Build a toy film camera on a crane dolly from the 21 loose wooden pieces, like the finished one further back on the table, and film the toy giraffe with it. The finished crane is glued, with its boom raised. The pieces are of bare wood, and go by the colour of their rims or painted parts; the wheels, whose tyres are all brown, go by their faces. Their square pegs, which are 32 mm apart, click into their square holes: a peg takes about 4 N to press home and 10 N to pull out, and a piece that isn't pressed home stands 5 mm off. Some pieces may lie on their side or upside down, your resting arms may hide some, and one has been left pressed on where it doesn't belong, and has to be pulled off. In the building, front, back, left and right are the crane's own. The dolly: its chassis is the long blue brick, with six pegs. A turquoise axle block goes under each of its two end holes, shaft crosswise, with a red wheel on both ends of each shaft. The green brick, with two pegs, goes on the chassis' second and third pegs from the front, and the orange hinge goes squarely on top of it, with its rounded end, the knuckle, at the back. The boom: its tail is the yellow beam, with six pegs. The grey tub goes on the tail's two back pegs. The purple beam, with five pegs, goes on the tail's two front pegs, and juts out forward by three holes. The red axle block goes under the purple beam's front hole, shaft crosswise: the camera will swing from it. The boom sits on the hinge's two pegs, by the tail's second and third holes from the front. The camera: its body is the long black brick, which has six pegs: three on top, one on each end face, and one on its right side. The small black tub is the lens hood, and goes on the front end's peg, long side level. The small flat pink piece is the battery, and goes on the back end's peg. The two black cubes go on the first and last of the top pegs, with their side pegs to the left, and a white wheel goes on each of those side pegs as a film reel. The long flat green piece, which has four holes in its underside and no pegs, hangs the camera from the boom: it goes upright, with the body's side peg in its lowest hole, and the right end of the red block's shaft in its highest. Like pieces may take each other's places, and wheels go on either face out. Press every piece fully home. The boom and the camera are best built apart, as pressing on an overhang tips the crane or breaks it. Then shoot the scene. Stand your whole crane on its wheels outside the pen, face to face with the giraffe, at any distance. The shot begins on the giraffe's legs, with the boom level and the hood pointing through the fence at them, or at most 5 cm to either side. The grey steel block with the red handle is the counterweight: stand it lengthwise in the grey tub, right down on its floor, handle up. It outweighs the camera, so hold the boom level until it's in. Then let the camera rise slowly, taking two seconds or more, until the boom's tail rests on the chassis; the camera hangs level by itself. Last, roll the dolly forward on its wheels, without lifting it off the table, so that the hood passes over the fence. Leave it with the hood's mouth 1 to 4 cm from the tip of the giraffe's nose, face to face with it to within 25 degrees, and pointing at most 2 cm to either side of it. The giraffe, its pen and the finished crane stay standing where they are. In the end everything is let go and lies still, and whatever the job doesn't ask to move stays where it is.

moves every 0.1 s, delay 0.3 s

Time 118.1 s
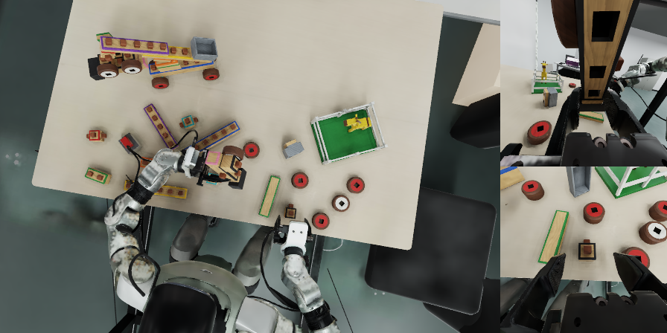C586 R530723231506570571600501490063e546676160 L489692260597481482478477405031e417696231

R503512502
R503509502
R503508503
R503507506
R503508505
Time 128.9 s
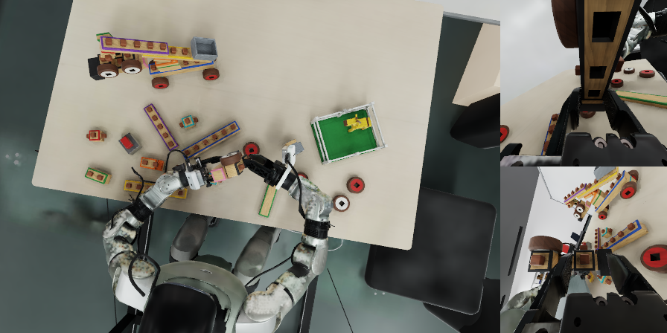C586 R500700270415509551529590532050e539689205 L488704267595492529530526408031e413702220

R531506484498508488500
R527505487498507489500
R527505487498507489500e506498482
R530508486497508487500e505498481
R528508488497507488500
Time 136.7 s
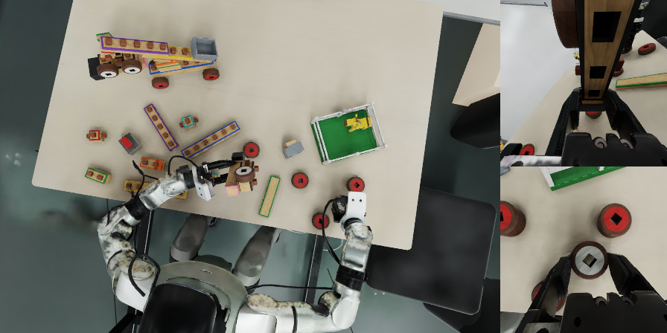C586 R568728242501586550600501497051e551677182 L493703263597508524514561422031e412698224

R463484509500486509490 L505503496513501511490
R466485509500487508490 L505503496512501509490
R465486508500487509490 L505504496512501510490
R463487508500486509490 L504505497513501511490
R466488508500487509490 L504504498512501510490
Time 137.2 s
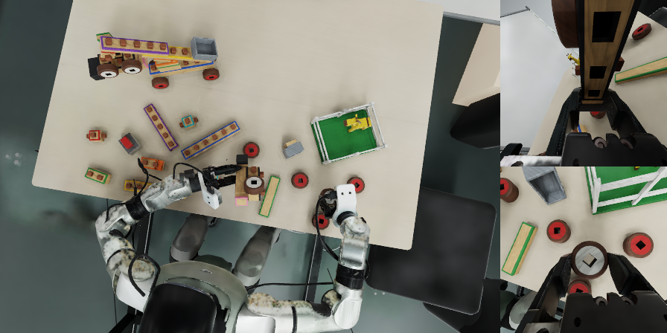C586 R554719248481584551598512517051e551673185 L496703260596518523502575434031e412696227

R464489508499486509490 L503506498512501510490
R463488508499485509490 L503507498513501511490
R467490507499487508490 L503507498512501510490
R467491506499487508490 L502508499512501510490
R464489507500486508490 L502508499513501510490
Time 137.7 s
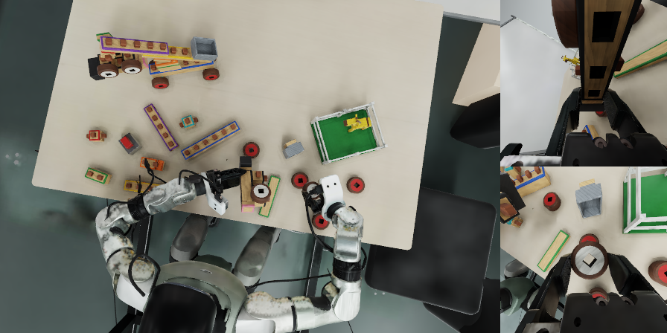C586 R539712252460579546590524537051e551672190 L498705258593527524488585449031e413694229

R468489508500487507490 L502507500512501509490
R469490507499488507490 L501508500512501509490
R470491507499488507490 L501508501511501509490
R472492506499489507490 L501508501511500509490
R479494505500492506490 L500506501508500507490e504503500
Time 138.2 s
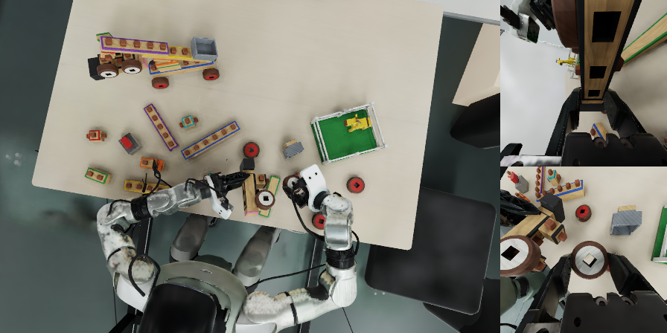C586 R525707256444574537578533554051e549672197 L499707257590535526475590465031e414693231

R482498503500494504490 L500506501507500506490
R484501503501495503490 L500504502507500504490
R484501503501495503490 L499504503507500504490
R486500503501495503490 L500504502506500504490
R488500502501496502490 L500503502505499503490
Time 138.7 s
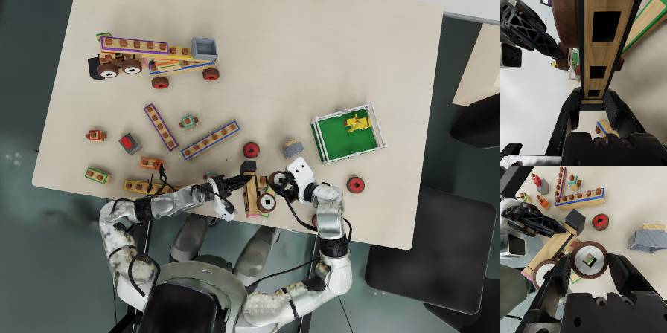C586 R516705257435570529569539562051e547673203 L500710256586541529465590476031e416693232

R489500502501496502490 L500503502505499503490
R489500502501497502490 L500502503505499503490
R488500502501496502490 L500502502505500503490
R491499502 L500501502503499502490
R494499502 L499501502
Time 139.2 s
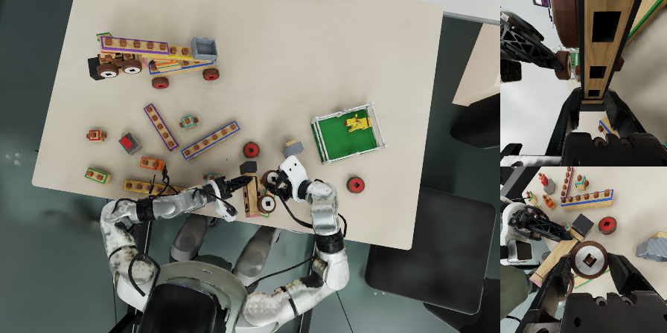C586 R512706258431568526564540565051e546674204 L500711256585544530460590483031e416693232

R496498501 L499500503
R496497501 L500500503
R496497501 L500500503
R496497501 L499500503
R497497501 L499500503
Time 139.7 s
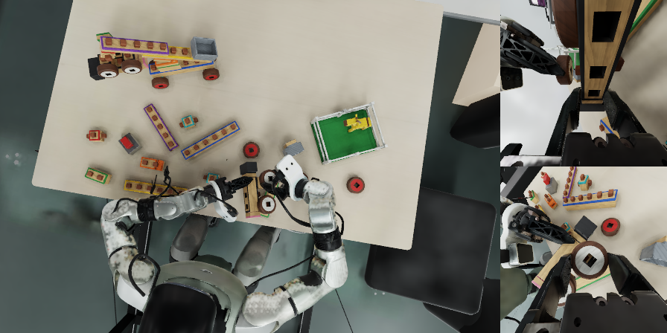C586 R511707258431568525563540566051e546675205 L500712256584545531458590485031e416693232

R498498500 L499500502
L499500502
hold
hold
R498502499499499501490
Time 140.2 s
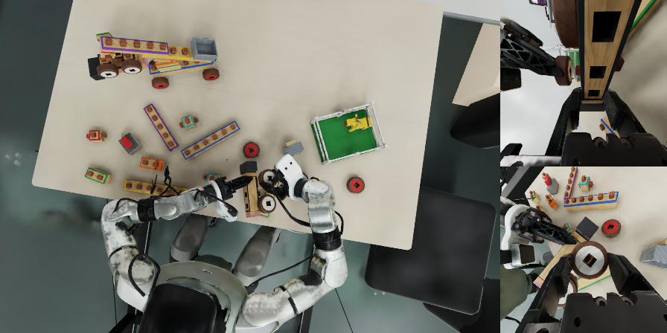C586 R510706258430567525563540567051e546675205 L500712256584544532458590485031e417693232

R496504497
R497504497
R499505497
R498504499
R497504499
R497504499
R498503499
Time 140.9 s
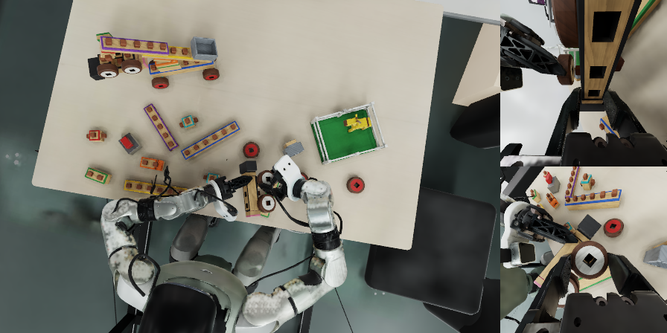C586 R509708257430567524562541567051e545675205 L500712257584545532458590485031e416693232

R499501499
hold
hold
R497506497498499500490 L502495501501501497490
R496511495497499500490 L504490501503501495490
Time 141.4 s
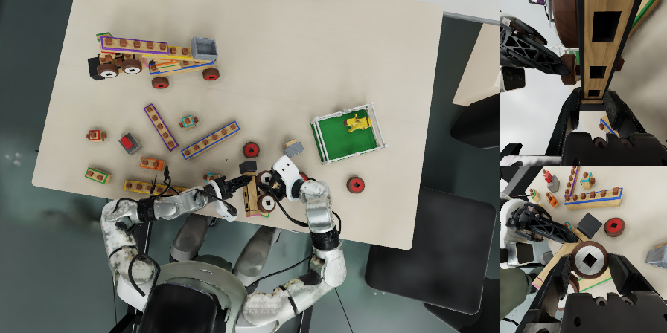C586 R509708257430567524562541567051e545676205 L500712257584545532458590485031e416693232

R495516493495500501490 L508482503504501492490
R495519491493501502490 L511474503506500488490
R496516491493501502490 L511473504506500488490
R496513491494499500490 L510474503506500488490
R495512491495497498490 L510473503506501489490
R495512491495498499490 L510474503506501489490
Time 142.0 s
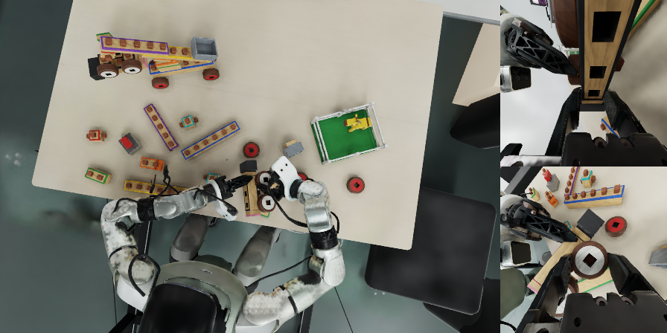C586 R508711257429566524561541567051e545677205 L500712257584544532459590486031e416693232

R496511491494499500490 L510474502506501489490
R497508492495499501490 L508480501504501492490
R497507493496499501490 L506484500503501494490
R498505494497499501490 L504488500502501496490
R498504495497499501490 L503490499501501497490
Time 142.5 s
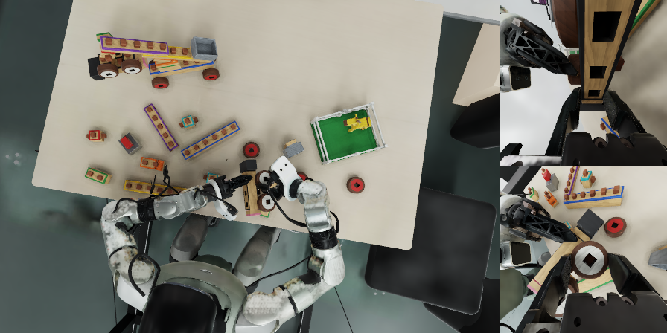C586 R508711258430567524562540568051e545677205 L500712257584543533459590486031e416694232

R499503495 L503492499501501498490
R499503496497500500490 L503495499500500499490
R500501497498500500490 L502497499500500500490
R500500498 L501500499499500501490
L500500499
hold
R500501498
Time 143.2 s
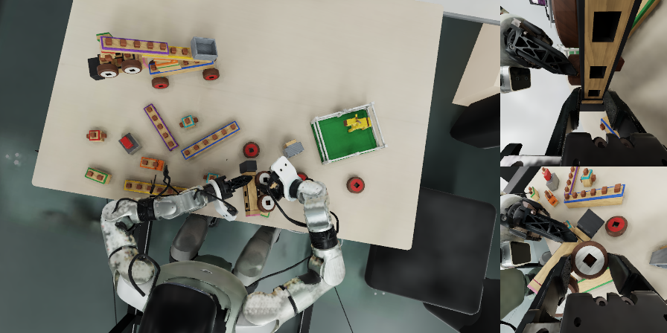C586 R508711257430567523561541567051e545677205 L500712257584544532458590486031e416693232

R500501498
R500501498
hold
hold
hold
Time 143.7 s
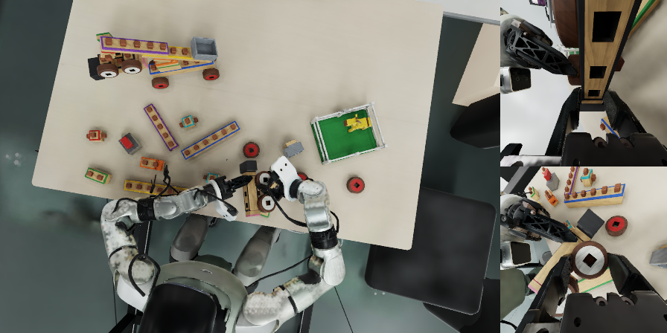C586 R508711257430567523561541567051e545677205 L500712257584544532458590486031e416693232

hold
R500500500501500500521
R500500500501500500521
R500500500501500500518
R501499502 L501501498
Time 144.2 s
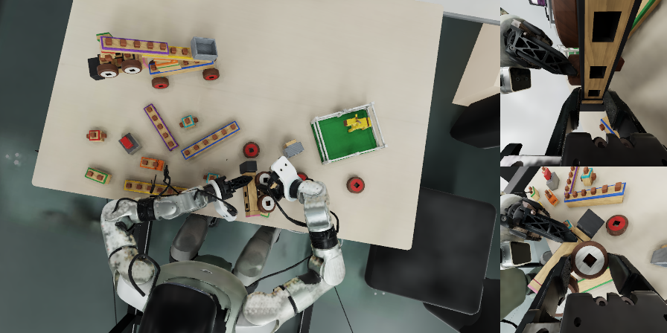C586 R507711257429567522561542567053e545677205 L500712256584544532458590485031e416693232

R501499502 L501501498
R501499502
hold
R508494497501502499500 L486498504501503499490
R516488494502505499500 L472495509501506498490
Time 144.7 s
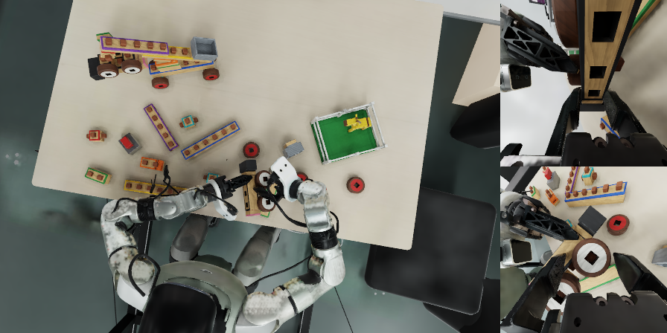C586 R507711257429567523561542567070e546677204 L500711257584544532458590485031e415692232

R516488493502505499500 L472495510500505499490
R508495494503509498500 L474492507499506497490
R504501494505513496500 L471491507499507496490
R502501495505511497500 L473495510499504498490
R501500496507513496500 L476493508499505497490
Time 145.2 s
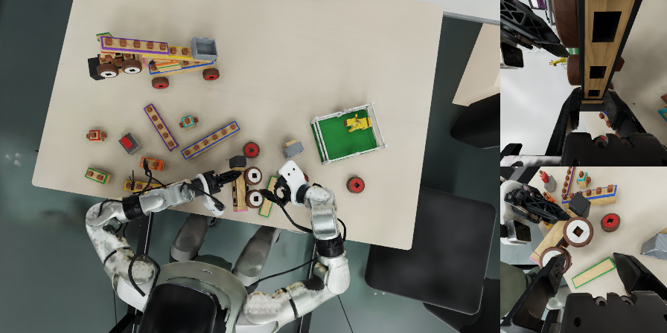C586 R513708255433568530567538564070e548676200 L492710259586542527458591491031e409686230

R502504496507517495500 L474493508499506496490
R500507493508519495500 L477495509499503498490
R499505495509519495500 L490496504
R499506495509519494500 L499495501
R499507495509520494500 L498496504
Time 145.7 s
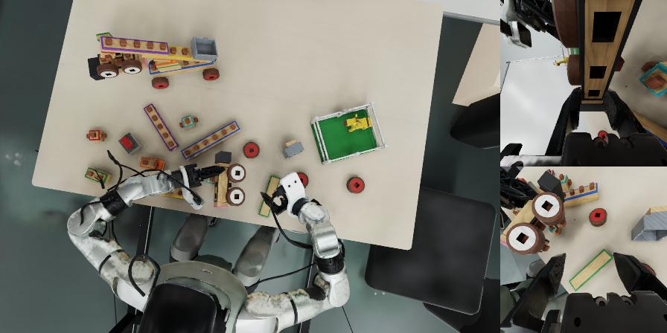C586 R514712252448569549583529548070e548683191 L479709263589541521459591495031e403680228

R499509494509520494500 L498496504
R499509494509520494500 L498496504
R499510494509520494500 L499497503
R498510494508520494500 L499499502
R500512494508520492500
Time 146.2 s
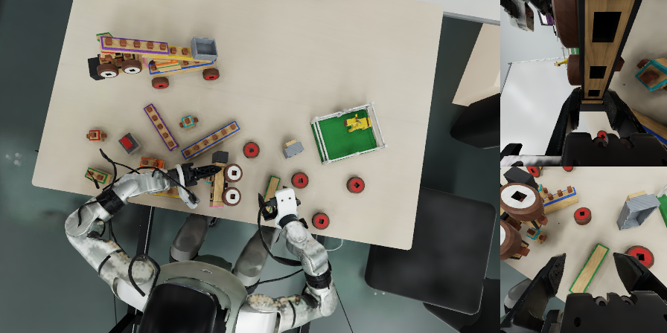C586 R514717249473566570596516522070e543695181 L479708263589540520460592494031e403679228

R500513493508520492500
R500513493508519492500
R499511494507517493500
R498507495506512494500
R497507497504509496500
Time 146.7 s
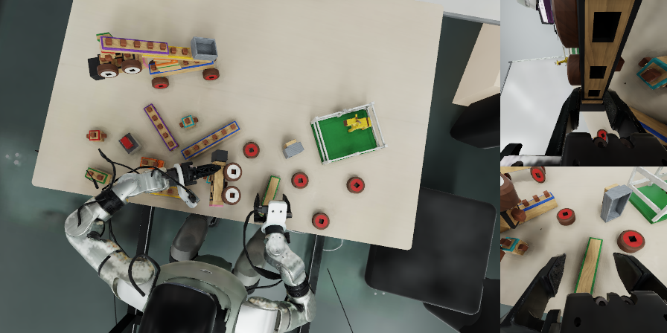C586 R515723246502558581599507492071e533704172 L479707264589540520461592494031e403679228

R497507499503507497500
R497509500503507498500e492503498
R498511499502507498500e493503497
R496510499502505498500
R495507498500503499500
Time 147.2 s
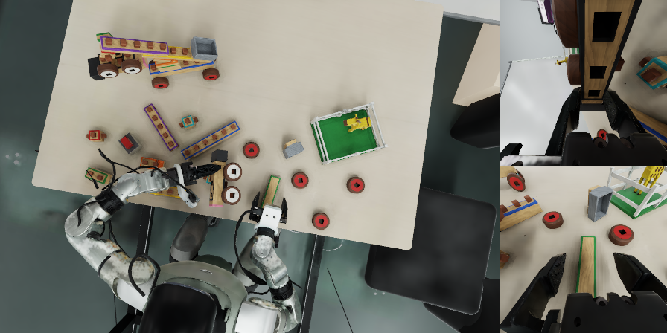C586 R516725246520552583597502476071e526708169 L479707264589540520461592494031e403679228

R495504498
R495503497
R494503497
R494503497
R494503497
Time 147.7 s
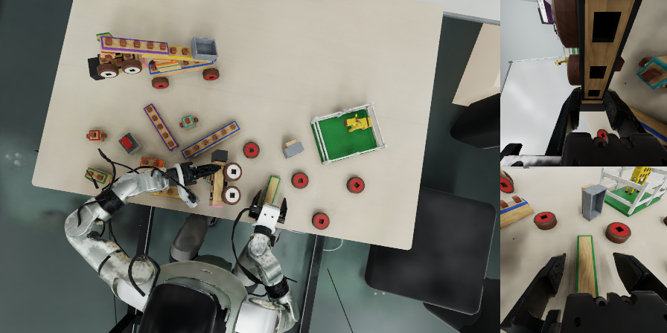C586 R516727247526549583596500470071e524708168 L479707264589540520461592494031e403679228

R496502498
R497501499
R498500499
hold
hold
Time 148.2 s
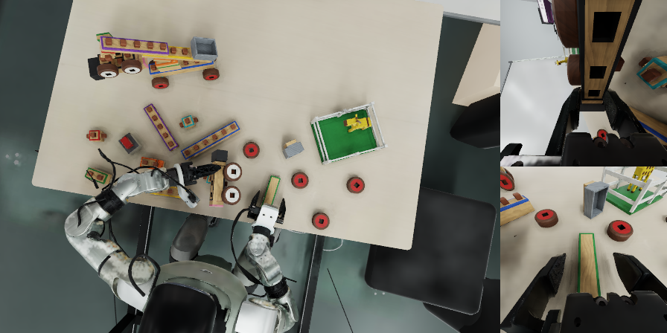C586 R515728246525550583596500471071e524708168 L479707264589540520461592494031e403679228

hold
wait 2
R502504507501500500480
R505507513501500500480
R506509516500500500488
R506509513
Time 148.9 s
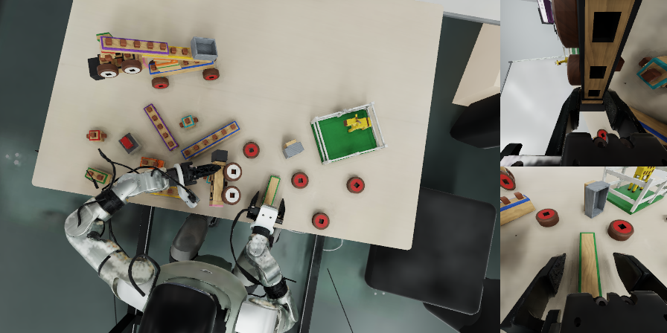C586 R515728247525550583596500471063e524709169 L479707264589540520461592494031e403679228

R505506508
R504505506
R504504507
R504504508
R504504509
